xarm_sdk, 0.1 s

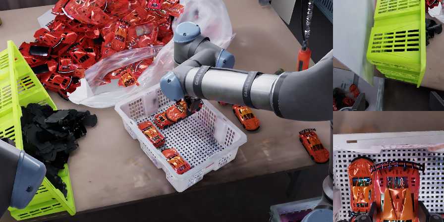R 588 -227 133, -1 0 -100, -99 -17 1, 57. L 373 363 425, 49 0 -87, 1 -100 0, 87. Camera -219 214 1095, 62 -29 -73, -42 -91 0
right.set_servo_cartesian([587.8, -226.6, 132.8, 179.7, 0.0, -80.1])
right.set_gripper_position(558)
left.set_servo_cartesian([373.1, 362.8, 425.3, -179.9, -29.5, 0.3])
left.set_gripper_position(846)

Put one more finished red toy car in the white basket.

right.set_servo_cartesian([585.5, -226.6, 59.3, 179.6, 0.0, -80.0])
right.set_gripper_position(291)
